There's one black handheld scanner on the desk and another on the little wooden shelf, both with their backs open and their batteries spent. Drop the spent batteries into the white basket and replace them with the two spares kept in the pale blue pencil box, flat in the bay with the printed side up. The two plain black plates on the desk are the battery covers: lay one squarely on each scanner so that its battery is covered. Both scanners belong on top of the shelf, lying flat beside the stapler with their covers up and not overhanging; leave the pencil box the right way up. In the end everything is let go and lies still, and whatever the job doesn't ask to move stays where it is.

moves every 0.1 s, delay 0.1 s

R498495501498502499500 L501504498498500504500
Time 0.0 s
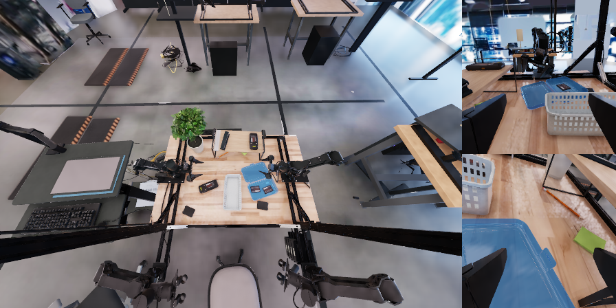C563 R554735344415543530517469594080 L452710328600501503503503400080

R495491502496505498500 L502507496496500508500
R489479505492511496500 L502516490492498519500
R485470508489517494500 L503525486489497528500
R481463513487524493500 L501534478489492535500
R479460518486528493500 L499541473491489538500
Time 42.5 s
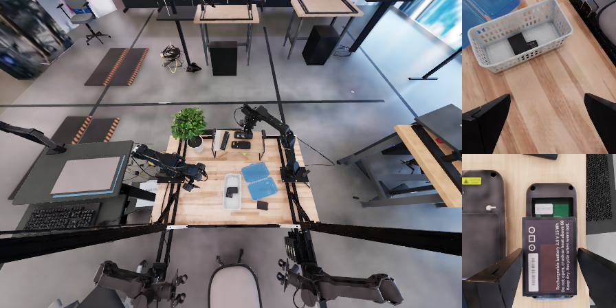C563 R524711406470595503506499600049 L450705300547585475453500412072

R496506500 L477502486498505499500
R498502500 L486501491498503499500
L494501497
L498500498
hold
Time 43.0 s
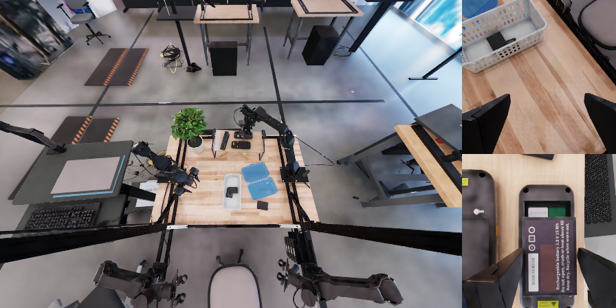C563 R523713405470595503505499600049 L443706295547583471449499414072

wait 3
R497500501
R495502501499501501490
R491504501499501502490
R488506500499500503490
R490508501
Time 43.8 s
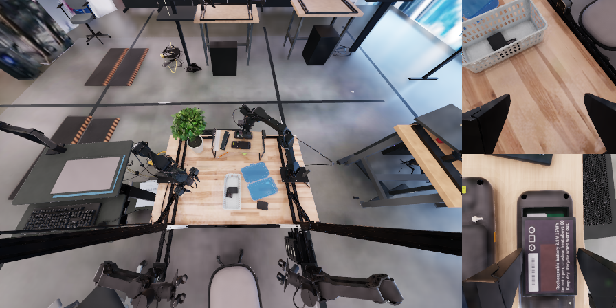C563 R520714406468595502507500600049 L443706295547583471449499414072

R493509501
R497508500
R499507500
R500505500
R499503500
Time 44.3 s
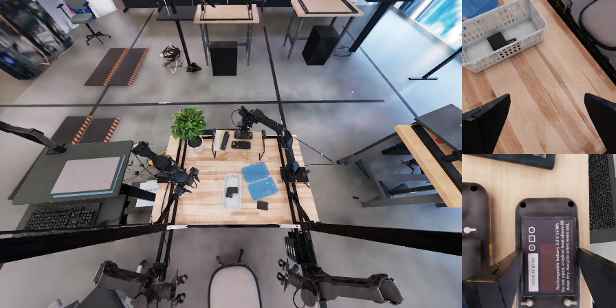C563 R518718406467594502506500600049 L443706295547583471449499414072

R500501500
hold
hold
hold
hold
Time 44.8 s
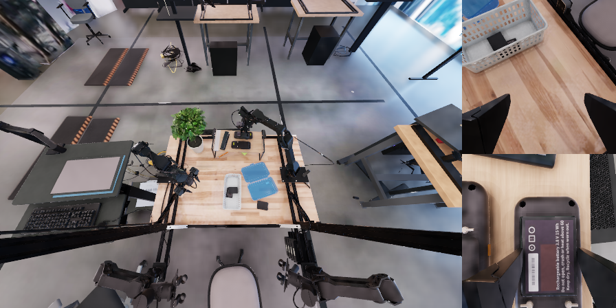C563 R518718406467594502506500600049 L443706295547583471449499414072

R500499500500500500514
R500500500500500500514
R500500500500500500511
hold
hold
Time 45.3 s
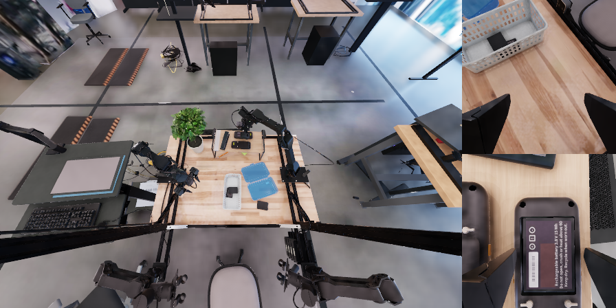C563 R518718406467594502506500600062 L443706295547583471449499414072

hold
R503493499500500500511
R506488499500500500511
R506483481500501497506
R507481465499502494500
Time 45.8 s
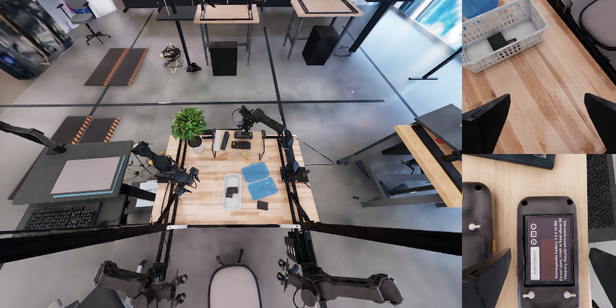C563 R520714404468595502507500600072 L443706295547583471449499414072

R506486446499502491500
R506492437500503490500
R508498432501503490500
R511500433502503491500
R515504435503503493500
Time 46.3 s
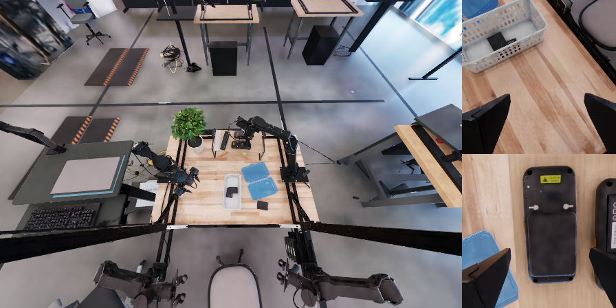C563 R523709373484599505510497599072 L443706295547583471449499414072

R516506435504503494500
R518509436504503496500
R520512436504502498500
R522516438503502500500
R523519439503502501500
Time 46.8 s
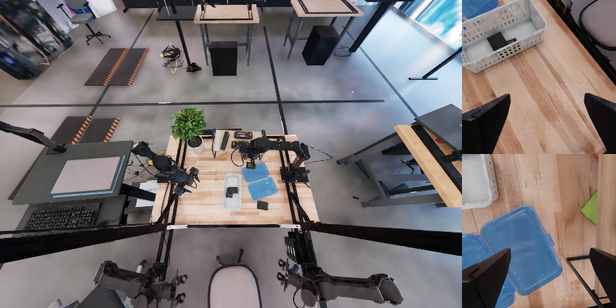C563 R533714340490599513514488598072 L443706295547583471449499414072

R523521441502501503500
R525524442502501503500
R525525442501501505500
R526525442501501505500
R527526444500500507500
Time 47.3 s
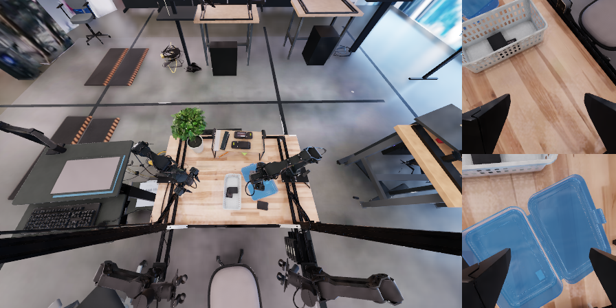C563 R546725311484597517516485598072 L443706295547583471449499414072

R528526444499500508500
R529527445498500509500
R530526445497499509500
R531527449496499509500
R533526451494499509500
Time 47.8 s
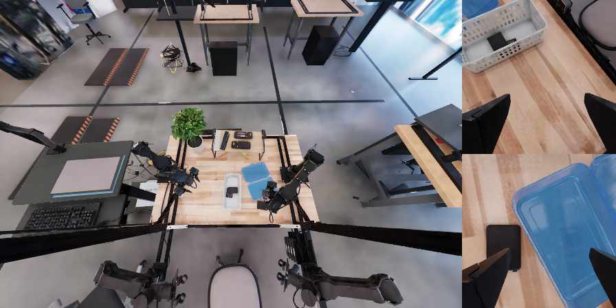C563 R562738284469594514516491598072 L443706295547583471449499414072

R528525462495499507500
R523523470495499506500
R510519485497499503500
R501515495
R496508501
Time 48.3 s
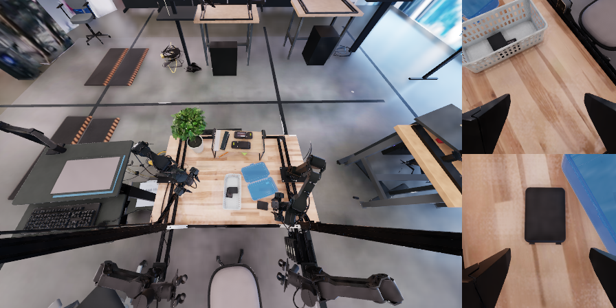C563 R570748272460591507516499599072 L443706295547583471449499414072

R499504500
hold
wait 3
R498504500
R495509500500501501500
R491517501
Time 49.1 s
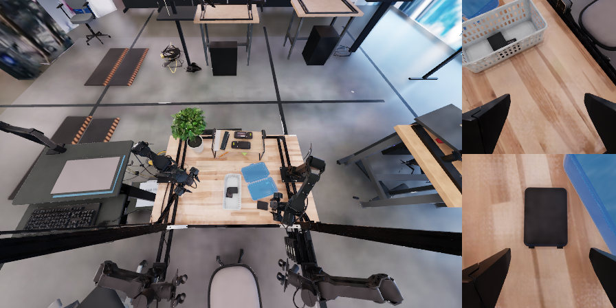C563 R569751271460591507516499599072 L443706295547583471449499414072

R488521501
R489520502
R491517501
R494512501
R496508501
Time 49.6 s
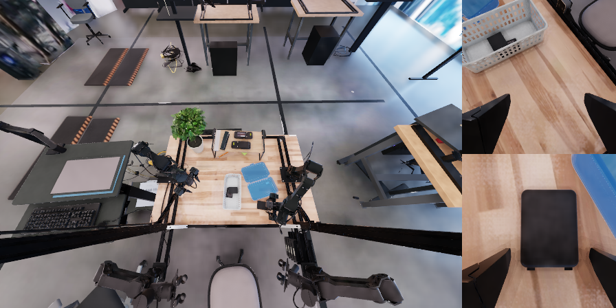C563 R564760272460591508517499599072 L443706295547583471449499414072

R499504501
hold
hold
hold
R500501502500501500474
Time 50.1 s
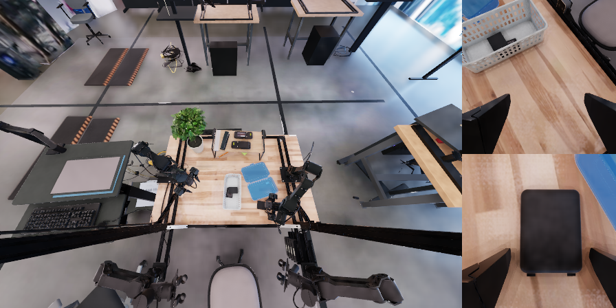C563 R564761272460591508517499599072 L443706295547583471449499414072

R499501502500501500474
R499501501500500500484
R499500501500500500492
R500500501500500500491
R501501500500500500491
R500501500
hold
R503494499
R506488497
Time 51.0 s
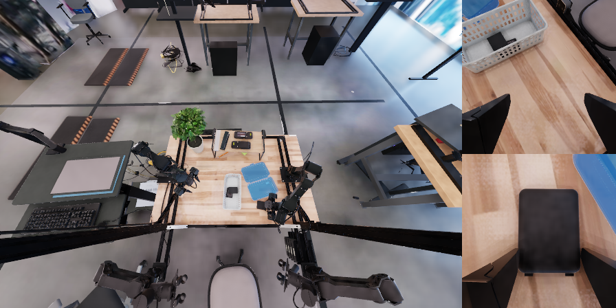C563 R564760272460591508517499599056 L443706295547583471449499414072

R501473495501499499490
R495461495502500498490
R482457513502499496490
R473460532503498495490
R470465545503497495490
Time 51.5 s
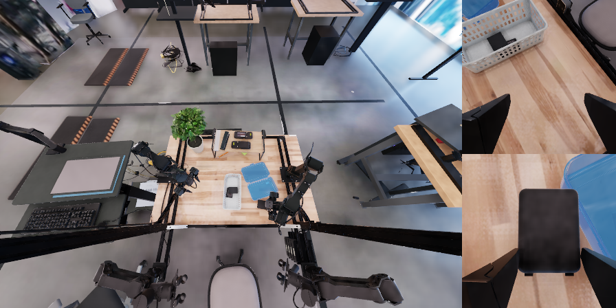C563 R558744277465593511516495599056 L443706295547583471449499414072

R473467548503496495490
R475470552502497496490
R476471554501497496490
R478473555500498497490
R479472555500498498490
